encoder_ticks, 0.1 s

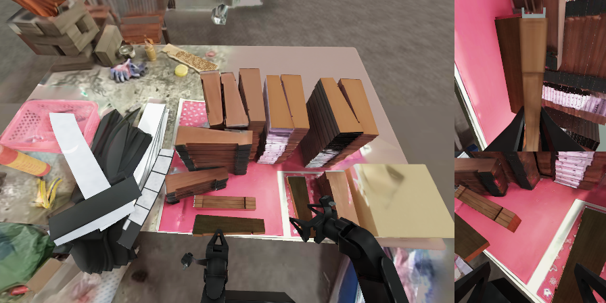R joints -33 10 14 -63 -35 22 56, 695 -110 160, 49 54 -68, 51 -81 -28, 94. L joints 10 -2 -7 91 95 39 7, 625 170 128, 87 -1 -48, 48 -3 87, 16. Torso joints 40. Base. Camera 612 138 806, 43 2 -90, 3 -100 -1
1677,2165,2209,1328,1648,2301,2683,94,2158,2026,1966,3081,3131,2493,2130,16,40,0,0,2048

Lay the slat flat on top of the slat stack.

1672,2170,2209,1354,1585,2400,2683,96,2168,2006,1895,3159,3110,2557,2088,0,40,0,0,2048
